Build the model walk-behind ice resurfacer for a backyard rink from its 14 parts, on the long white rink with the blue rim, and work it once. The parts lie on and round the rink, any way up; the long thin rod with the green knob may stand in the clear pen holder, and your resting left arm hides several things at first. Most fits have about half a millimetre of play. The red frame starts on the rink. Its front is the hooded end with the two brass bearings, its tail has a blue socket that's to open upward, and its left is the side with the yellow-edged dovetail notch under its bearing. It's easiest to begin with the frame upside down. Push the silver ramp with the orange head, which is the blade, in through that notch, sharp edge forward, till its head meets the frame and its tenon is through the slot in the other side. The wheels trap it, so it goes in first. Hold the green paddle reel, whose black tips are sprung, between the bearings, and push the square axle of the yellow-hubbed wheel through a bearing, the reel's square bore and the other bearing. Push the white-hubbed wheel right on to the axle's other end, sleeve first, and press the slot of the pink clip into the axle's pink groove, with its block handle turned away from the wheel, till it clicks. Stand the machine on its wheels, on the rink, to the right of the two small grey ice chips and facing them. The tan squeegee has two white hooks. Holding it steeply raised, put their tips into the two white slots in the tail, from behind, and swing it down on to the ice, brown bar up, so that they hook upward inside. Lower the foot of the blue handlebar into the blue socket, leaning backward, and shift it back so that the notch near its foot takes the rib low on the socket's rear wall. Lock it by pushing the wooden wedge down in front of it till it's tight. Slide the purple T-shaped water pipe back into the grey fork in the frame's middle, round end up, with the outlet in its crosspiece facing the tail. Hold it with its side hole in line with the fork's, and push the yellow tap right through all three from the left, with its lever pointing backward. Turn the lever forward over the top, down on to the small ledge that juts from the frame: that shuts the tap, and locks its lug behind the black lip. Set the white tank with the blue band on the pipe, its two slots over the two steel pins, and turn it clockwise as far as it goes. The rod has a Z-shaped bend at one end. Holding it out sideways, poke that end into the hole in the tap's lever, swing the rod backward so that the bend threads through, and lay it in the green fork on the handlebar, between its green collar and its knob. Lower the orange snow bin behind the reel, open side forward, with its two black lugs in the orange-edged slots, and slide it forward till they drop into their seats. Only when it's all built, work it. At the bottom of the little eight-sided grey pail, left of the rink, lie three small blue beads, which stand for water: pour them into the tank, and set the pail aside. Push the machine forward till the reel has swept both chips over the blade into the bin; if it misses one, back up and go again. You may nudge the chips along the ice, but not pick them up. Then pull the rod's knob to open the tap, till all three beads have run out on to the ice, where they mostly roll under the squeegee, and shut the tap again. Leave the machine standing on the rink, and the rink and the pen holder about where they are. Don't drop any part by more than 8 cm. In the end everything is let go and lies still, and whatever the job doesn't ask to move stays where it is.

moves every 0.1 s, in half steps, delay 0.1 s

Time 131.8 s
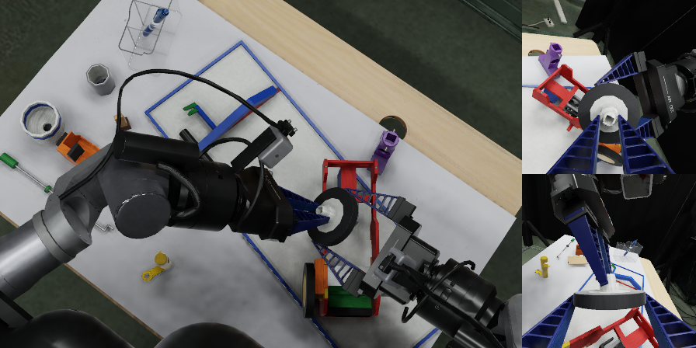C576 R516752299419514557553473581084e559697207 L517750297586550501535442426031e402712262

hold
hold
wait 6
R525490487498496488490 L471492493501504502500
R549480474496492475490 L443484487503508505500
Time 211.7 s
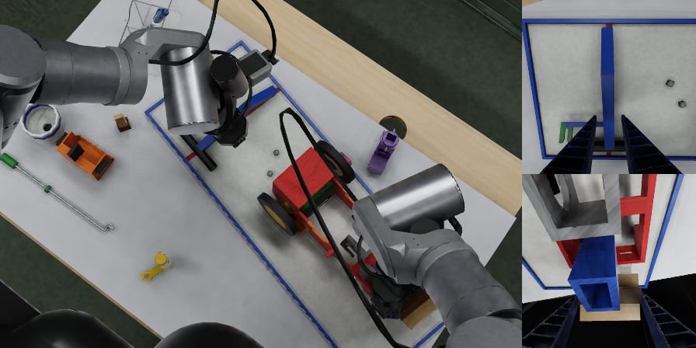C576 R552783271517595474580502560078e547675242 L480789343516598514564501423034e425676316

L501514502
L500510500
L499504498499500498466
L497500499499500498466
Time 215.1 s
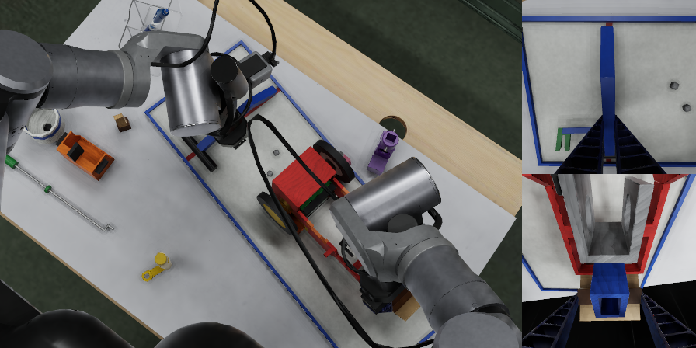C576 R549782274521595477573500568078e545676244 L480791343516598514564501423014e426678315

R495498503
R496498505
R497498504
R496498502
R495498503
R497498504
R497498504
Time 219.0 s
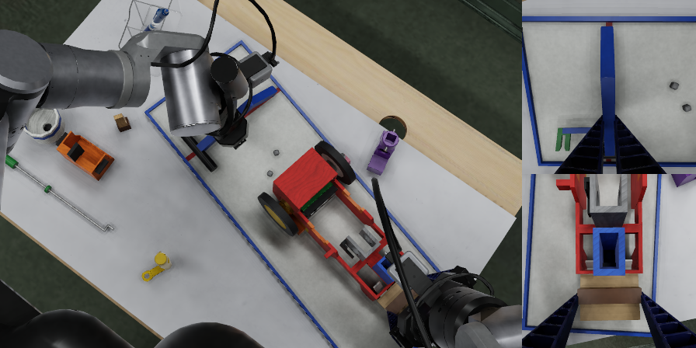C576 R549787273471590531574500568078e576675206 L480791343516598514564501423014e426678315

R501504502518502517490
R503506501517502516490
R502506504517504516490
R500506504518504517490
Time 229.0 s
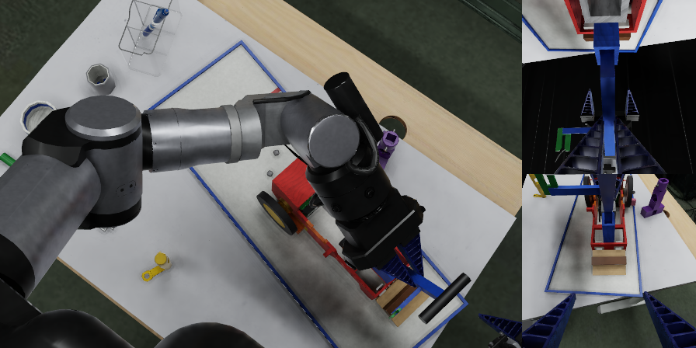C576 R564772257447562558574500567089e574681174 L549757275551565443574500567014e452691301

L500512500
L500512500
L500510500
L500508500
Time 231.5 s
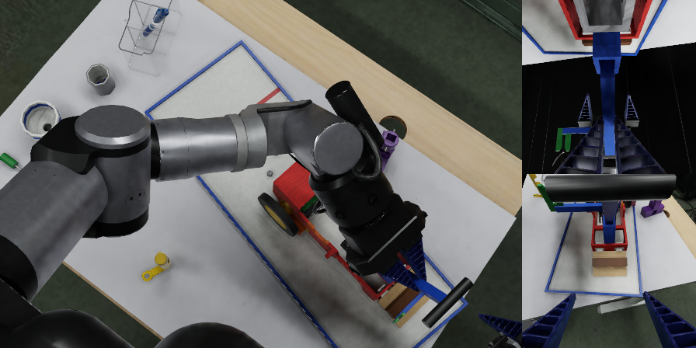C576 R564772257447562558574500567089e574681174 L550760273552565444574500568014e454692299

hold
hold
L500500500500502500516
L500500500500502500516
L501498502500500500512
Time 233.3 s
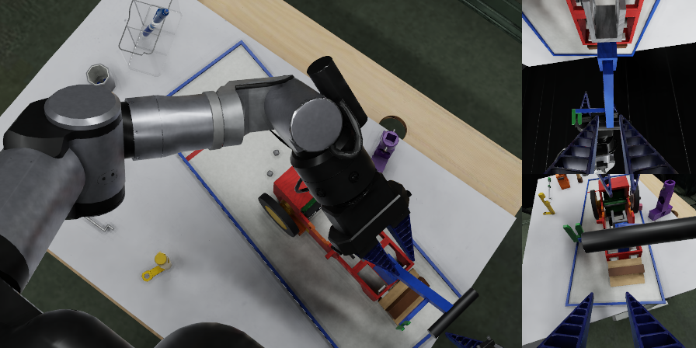C576 R554770255444558559578513561039e573680169 L543755281552565445574498567030e445690305

R444488493493510522500 L436512532511506499500
R468494495495506512500 L464508517506504499500
R472492499495506512500 L464510517507504501500
R464488505492510518500 L448510525511506499500
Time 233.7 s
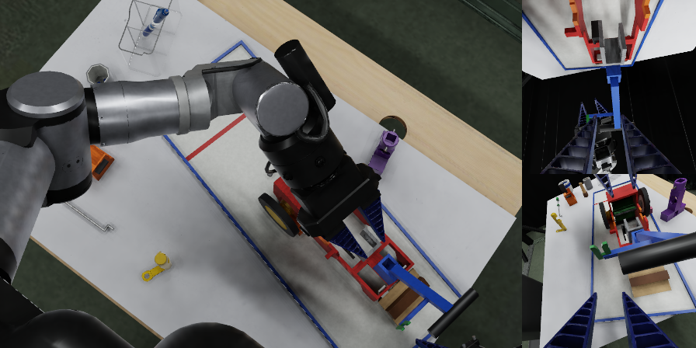C576 R544767254441554560580526555034e572680166 L533756286551568447576493564033e436689308

R454486504491512521500 L433516536513506500500
R472492503495506512500 L461510516507504501500
R474492502493506513500 L464508517507504501500e471504497
R468486508492510518500 L449510527512504501500e459500499
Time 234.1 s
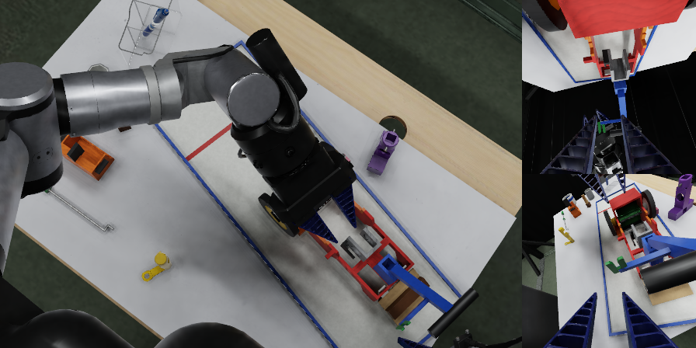C576 R538765255439550561579538548034e572681165 L524758292549572451578488561033e428688310

R461482512491510521500 L436516537513504502500
R477490508495506512500 L462508518507504501500
R478490510495504512500 L462508518507502501500
R473484512492508518500 L449512527512504501500
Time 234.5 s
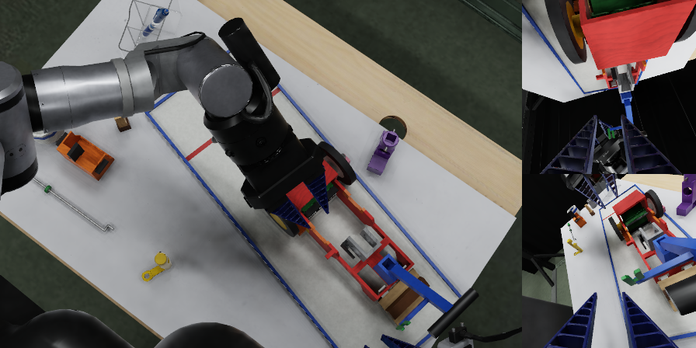C576 R532762256437546562577550541034e572681166 L514759298548575455580484558033e421686310

R465480514492508523500 L436516537514504504500
R478488510495506512500 L464508517508504502500
R481486510493504513500 L463510520508504502500
R474482511490508519500 L447512528512504505500
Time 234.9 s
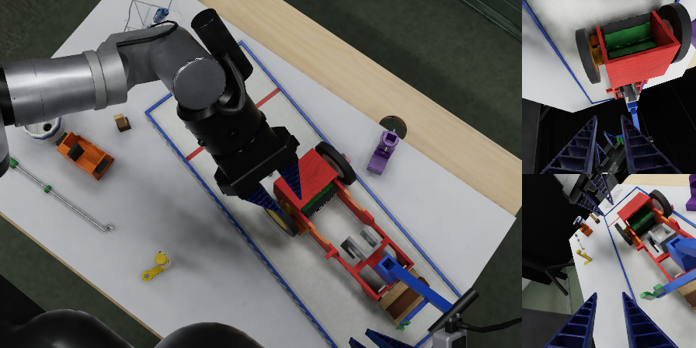C576 R526759258435542563572561533034e572682166 L504761304546579460582481555033e414684311

R469478514491508521500 L434516537513504507500
R480488509495504512500 L464508517508504502500
R482486509495504512500 L462510518507502505500
R475480513490508519500 L449512527511504508500
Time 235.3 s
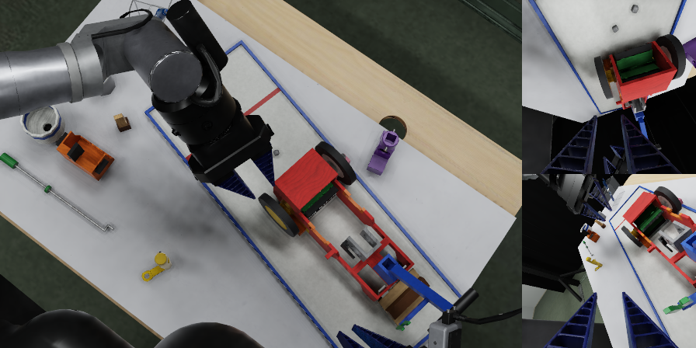C576 R522756260433538564565571526034e572682167 L495763309542584465583479551033e409681311

R469476514489508522500 L434516537514504509500
R482486509495504512500 L461510516507504505500e478500493
R482486509493504513500e507496512 L460510519507502505500e480500492
R478480514489506517500e508496514 L451510526511504508500
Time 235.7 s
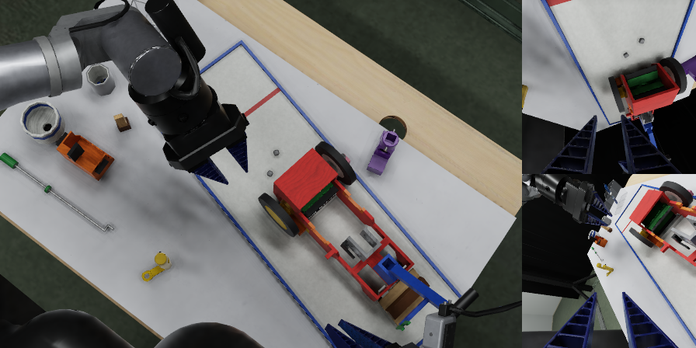C576 R517752262432533565556580518034e572683168 L485765315538588470586479548033e404678311

R475478513488506520500 L434514537515504510500
R486486508493504513500 L463510515507504505500
R484484508493504513500 L461512516506502508500
R480478513489506517500 L447512528510504510500
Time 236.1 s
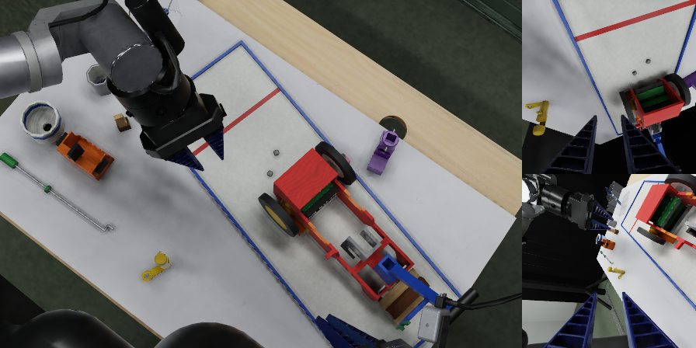C576 R513748264430530565547588510034e572683170 L475767321532592477587480544033e400676310

R477474517488506520500 L433514536514504513500
R487484509495502512500 L460510519506502508500
R490484512493502513500 L461510516506502508500
R489478517488504520500 L444514527509502513500
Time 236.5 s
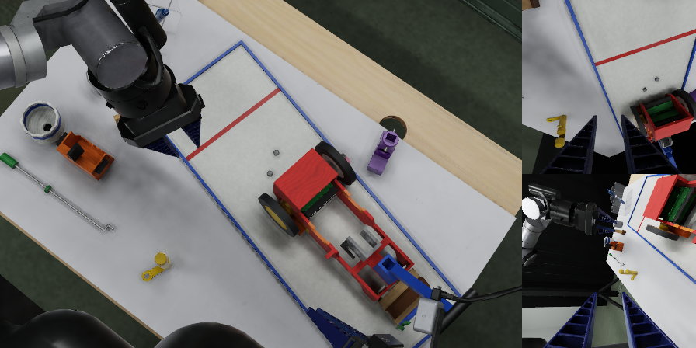C576 R510744266429526566536593502034e572683171 L466769327526595483590483541033e397673310

R484472522488504520500 L432516534510504515500
R490486512494502510500 L460510519506502508500
R496484518493502513500 L457510521507500510500
R496478527488506520500 L444514527510504515500e493502495
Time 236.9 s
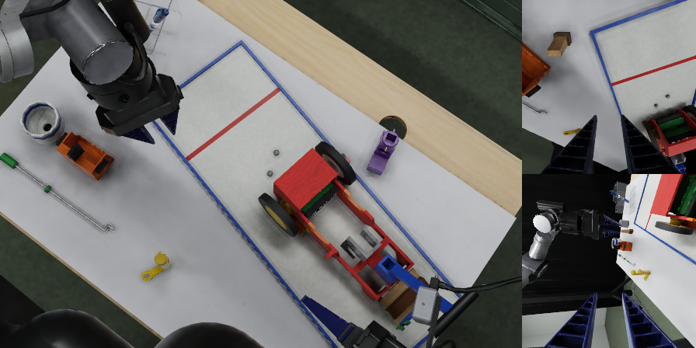C576 R508740270428522566525597494034e573683174 L456771333519598489591487539033e395671310

R497474529489504517500 L438514533509504518500e493504495
R498484517492502511500 L463510520505500509500
R502486521494502510500 L470508516504500507500
R503488523494502510500 L464508517505502509500
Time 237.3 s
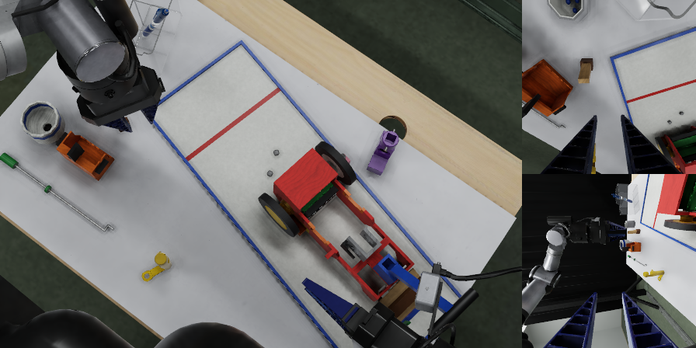C576 R508736274428519567513598487034e574683177 L447773338510599494593493536033e394671309

R506488524495502507500 L464508517506502511500
R505490518495500507500 L473506512505500509500
R503492514497500506500 L478504510501500506500
R502494512497502506500 L481504510501500506500
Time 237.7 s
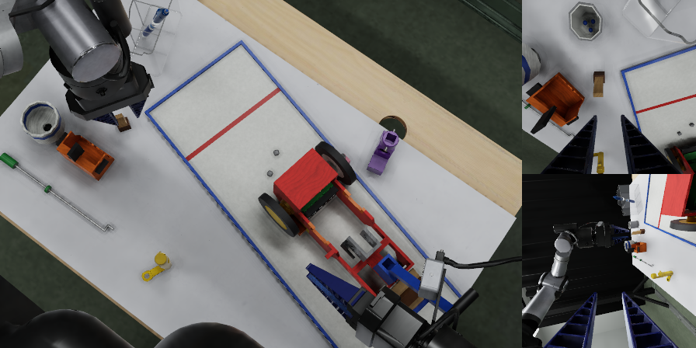C576 R509733278427517567507598483034e574684180 L441774341505600497593497535033e394670309

R500494509 L484504508
R500494509497500504500 L487504505502500504500
R503494510 L487504505
R502496508497500504500 L487506505502502504500
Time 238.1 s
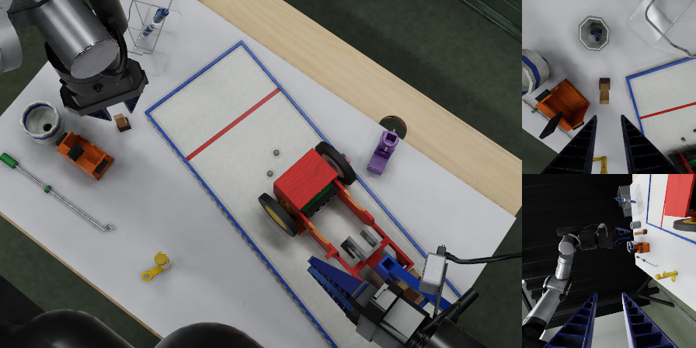C576 R509732280427516567504598481034e574684181 L439774343502600499593498535033e394670310

R501496506 L486506503
R500498504 L489504501
L491502500
L496502500
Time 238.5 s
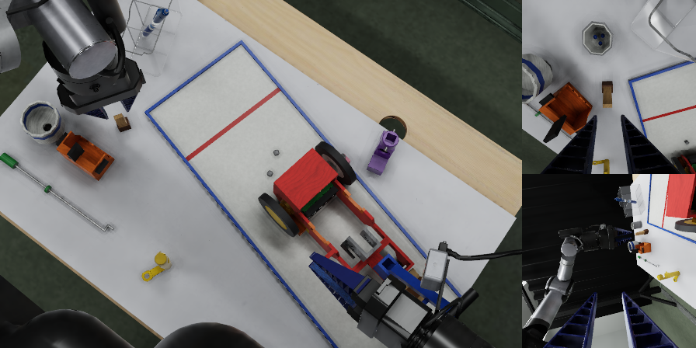C576 R509732281427516567503598480034e574684182 L437775344501600500594499535033e394670310

L496502500
L497502499
L497502499
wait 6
L499510498
L499516498
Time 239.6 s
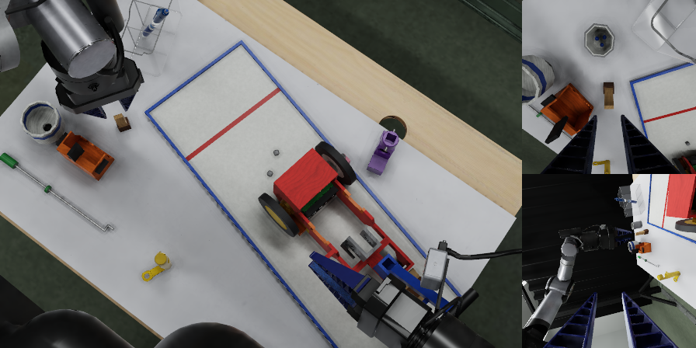C576 R509732281427516567502598480034e574684183 L437775344501600499594500535033e394670310

L500520500
L498520501
L498520501
L499512503501502502500
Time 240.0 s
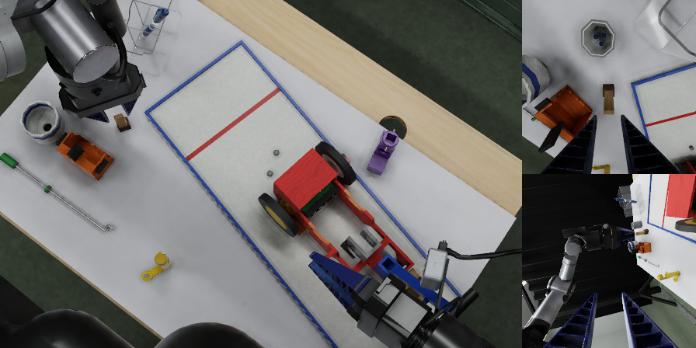C576 R509732281427516567502598480034e574684183 L437779343501600499594500535033e395673309

L498512501
L501516502
L498518501
L499514503
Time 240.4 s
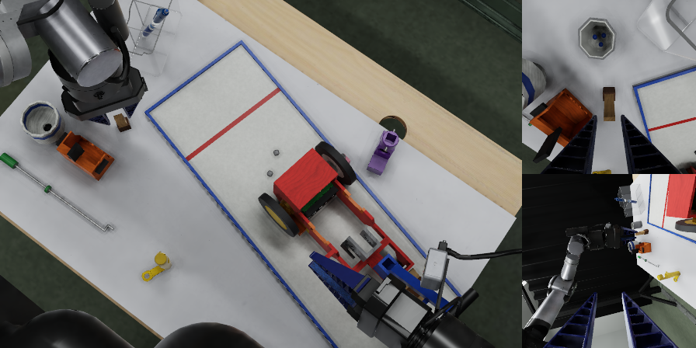C576 R509732281427516567502598480034e574684183 L437782343500600499594500534033e397675309

L499512503
L499512503
L499512503
L499512503
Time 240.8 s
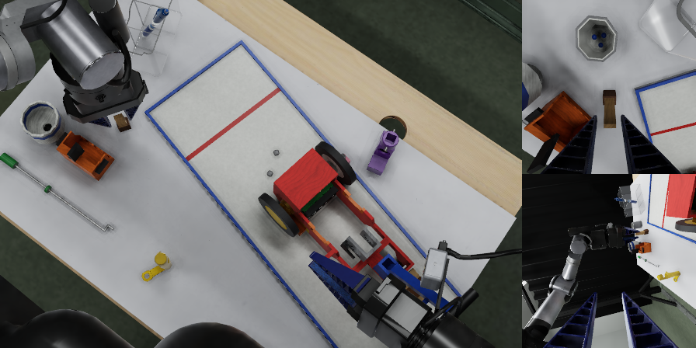C576 R509732281427516567502598480034e574684183 L437785343500600499594500534033e398676309

L501508502
L499504503500500500467
L500500504500500500467
L501500502502500499481
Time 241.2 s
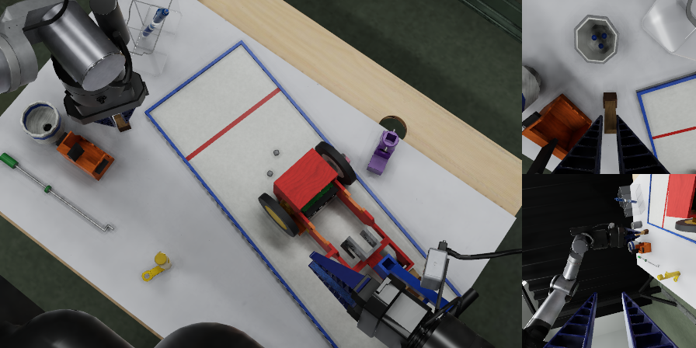C576 R509732281427516567502598480034e574684183 L436786343500600499594500534016e399677309

L503500501502500499487
L500500500500500500487
L498498501500500500487
hold
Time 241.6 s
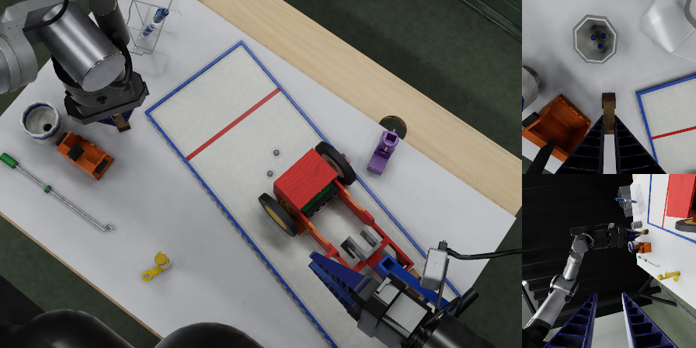C576 R509732281427516567502598480034e574683183 L437786343500600499594500534014e398677309

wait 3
R509492504495498507500 L507470496501500497490
R520486508490496515500 L512442493499500494490
R526484511490498515500 L516430492498502492490
R517492507495498507500 L510458493
R517490507494498510500 L526472481497504486490
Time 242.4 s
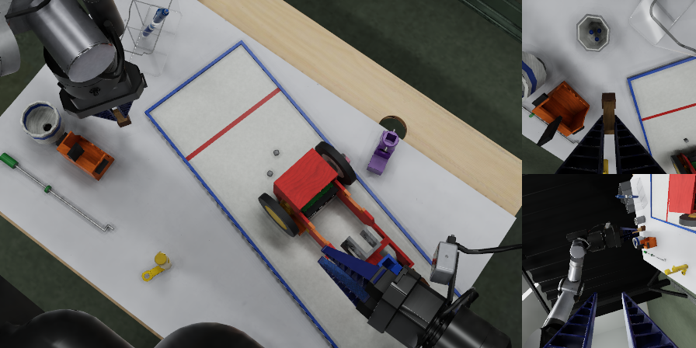C576 R513729283425513564494596474034e575682186 L439776342504600499594496534014e393670309

R523484508488496516500 L543468466494504476490
R525486509489496513500 L539466470497502477490
R526484511491496514500 L541468467496504475490
R528482510489496517500 L546466464494504472490
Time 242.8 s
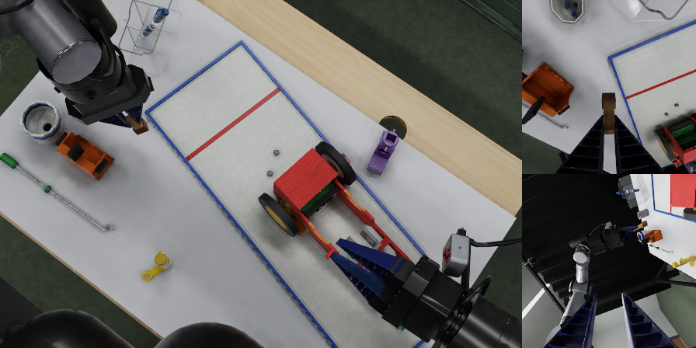C576 R517725284422509561485593466034e576682190 L447769337520598495593483532014e388666307

R526486511490498515500 L539470470494502476490
R513496507496500505500 L539470470495504478490
L546466467495504473490
L540470469494502476490e481508481
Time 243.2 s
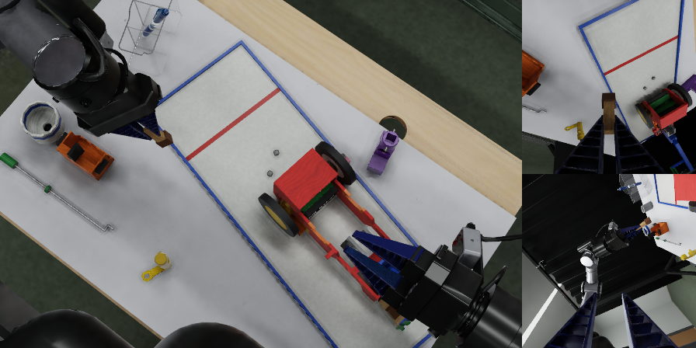C576 R520723285420506560478590461034e575681193 L456762330538592490589466531014e384664305

L538470469495502478490e482512480
L548466463494504472490
L540470469496504475490
L539472470495502478490
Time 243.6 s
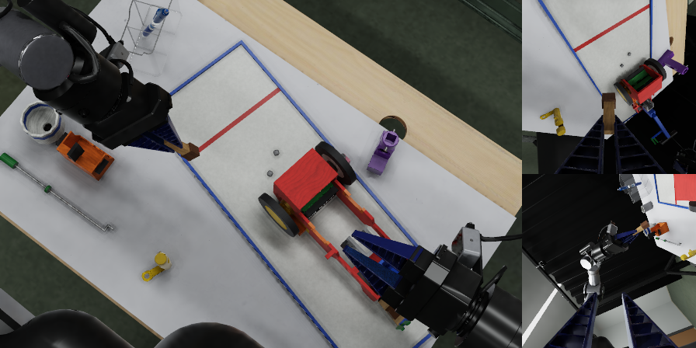C576 R520723286420506560478590461034e575681193 L465755323554583486582451530014e381666301

L547464466495502473490
L542470468494502476490
L539470468494502476490
L546464464494504472490
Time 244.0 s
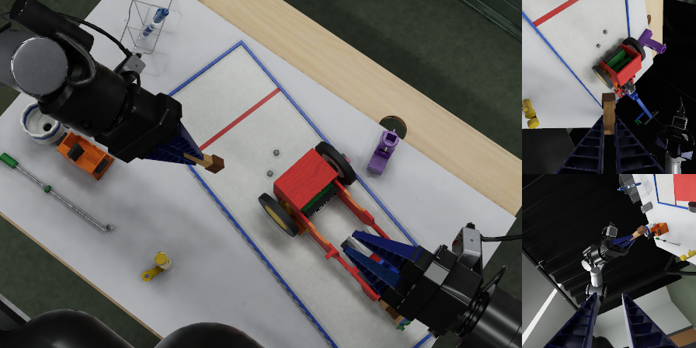C576 R520723286420506560478590461034e575681193 L474748316568571482573439531014e379670297

L540470469494504476490
L540470469494502476490
L546464467494502472490
L539470468494502476490
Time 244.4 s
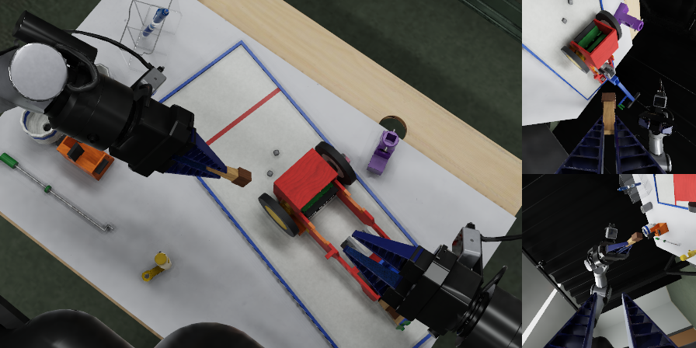C576 R520723286420507560478590461034e575681193 L483741309580556477560427532014e379676293

L540468469495502478490
L546464464495504473490
L540468469494504476490e515546474
L540470472494502476490
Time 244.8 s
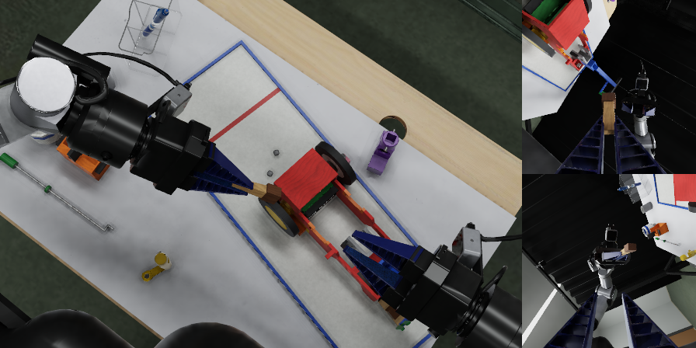C576 R520723286420507560478590461034e575681193 L492734302588539473547418534014e381685288

L540468472496502475490
L537472471495502478490
L522486486495502487490
L518488488496502488490
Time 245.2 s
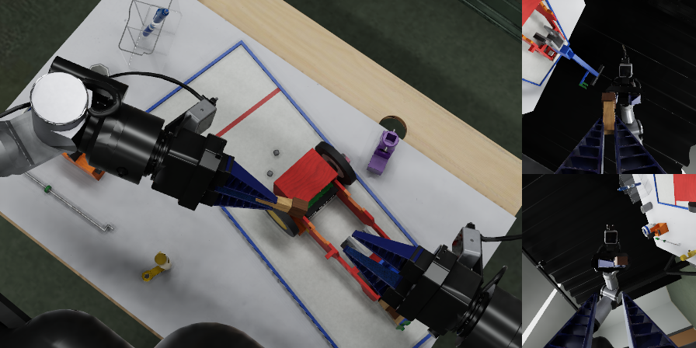C576 R520723286420507560478590461034e575681193 L499728297593523470534413536014e384693283

L520486487498500488490
L519486485497502490490
L514488488498502492490
L513490491498500492490
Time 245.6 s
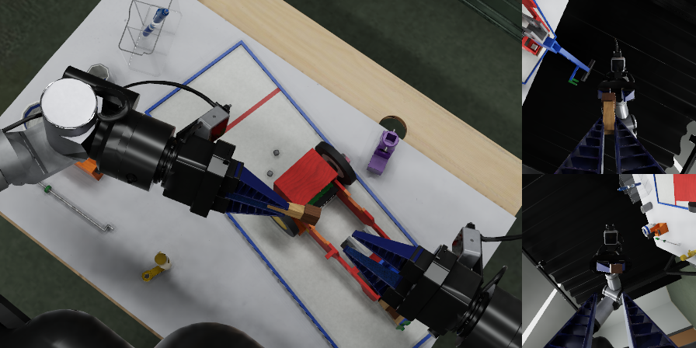C576 R520723286420507560478590461034e575681193 L503725294594516469527411537014e387696282

L511494492497500495490
L508496494498500496490
L508494494499502494490
L510494493499502494490
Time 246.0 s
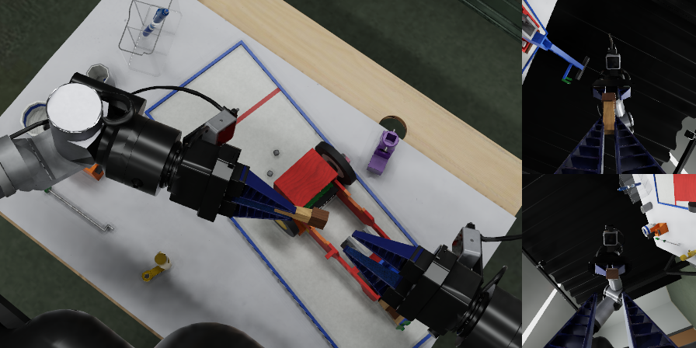C576 R520723286420507560478590461034e575681193 L505723292594511468523411538014e389698281

L511496494498500496490
L505498497
hold
hold
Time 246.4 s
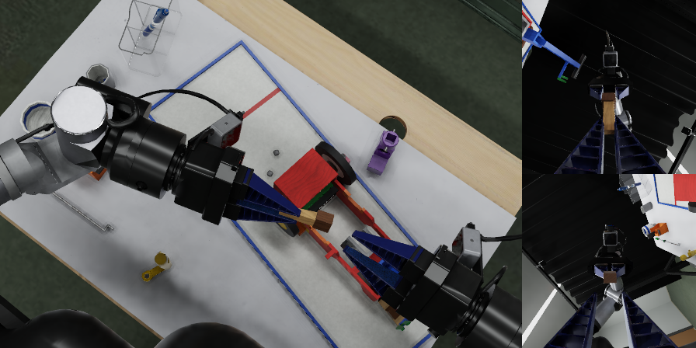C576 R520723286420507560478590461034e575682194 L506722292594509468521410539014e390699280

hold
R485502510
R474502519
R473500517499498503500
R479500516
R482502514
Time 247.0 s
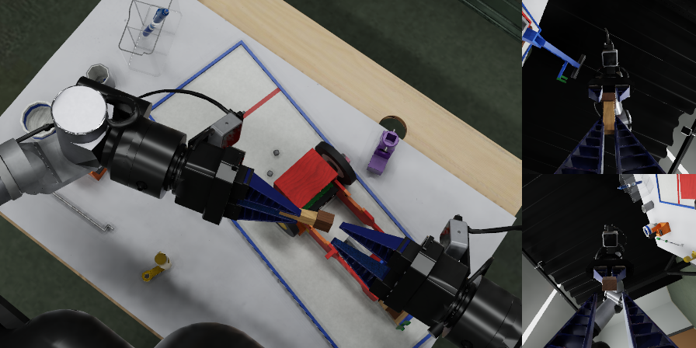C576 R516724289420506560478589461034e574683196 L506722292594509468521410539014e390699280

R485502510
R487500509
R487500509
R487500509
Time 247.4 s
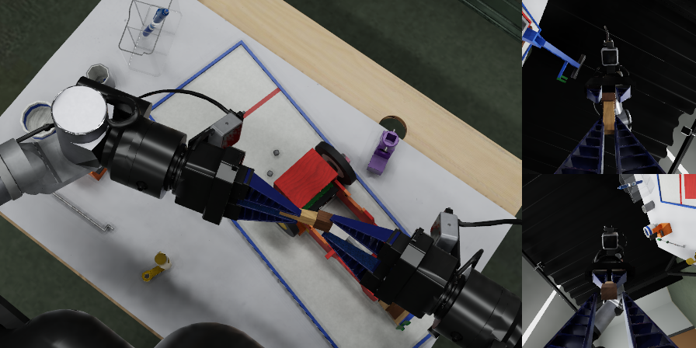C576 R514724291420507560478589461034e574684197 L506722292594509468521410539014e390699280

R488500507
R491500505
R493500504
R495500503500500500465
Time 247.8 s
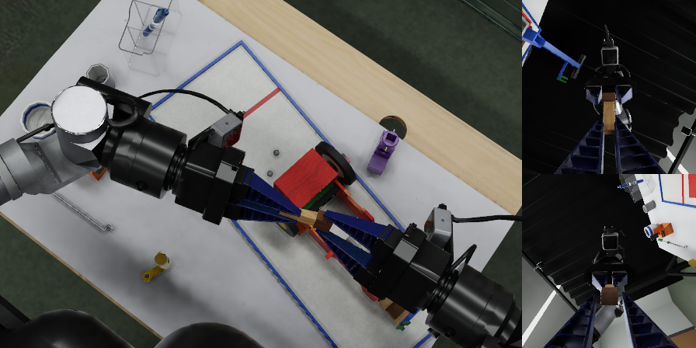C576 R512724292420506560478589461034e573684198 L506722292594509468521410539014e390699280

R496500502500500500465
R498500501500500500481
R497500499500500500481
R497500499500500500481
hold
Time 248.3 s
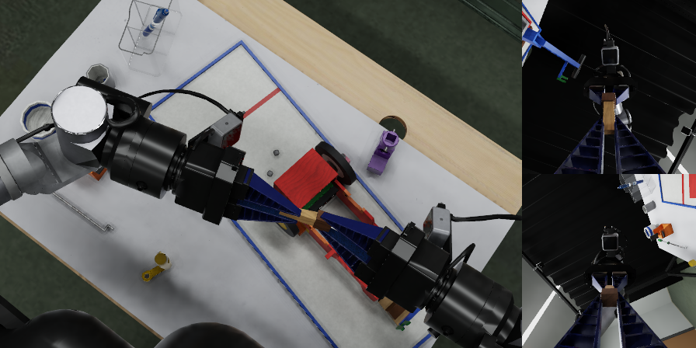C576 R512724292420507560478590461019e573684198 L506722292594509468521410539014e390699280

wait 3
L500500500500500500517
L500500500500500500517
L500500500500500500512
hold
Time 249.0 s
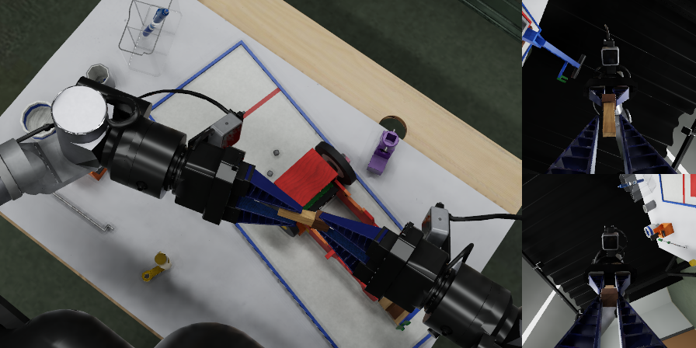C576 R511724292420507560478590461019e573684198 L506722292594509468521410539028e389699280

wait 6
R497502490506506494490 L472502508499500503500
R491506480514512488490 L442506515499500507500
R489506474516512487490 L432510521500500509500
R490504473518514483490 L442526510497500520509
